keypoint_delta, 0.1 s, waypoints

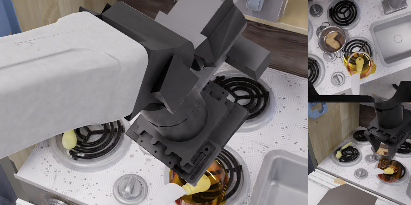R 26 490 288, 28 91 30, 74 0 -67, 49. Camera 645, 0 78 62, 100 0 0

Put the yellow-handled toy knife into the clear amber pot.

done
